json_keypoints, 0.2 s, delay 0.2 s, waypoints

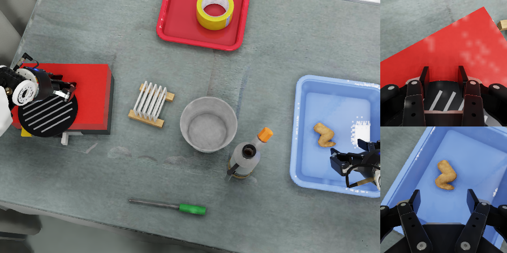R 477 -365 115, 50 29 -82, 50 -86 0, 69. L 497 357 125, 48 -15 -86, -31 -95 -1, 40. Camera 156 -42 1052, 30 6 -95, 21 -98 0
{"right": {"points": [417.5, -400.0, 213.4, 454.9, -326.6, 115.3, 500.0, -403.7, 115.5]}, "left": {"points": [439.5, 375.3, 228.9, 488.1, 328.4, 125.3, 506.8, 385.7, 125.6]}}

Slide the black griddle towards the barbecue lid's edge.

{"right": {"points": [417.7, -400.5, 213.4, 454.6, -326.4, 115.5, 500.3, -404.4, 115.5]}, "left": {"points": [435.0, 378.0, 226.9, 482.2, 331.5, 122.5, 500.5, 388.4, 122.5]}}
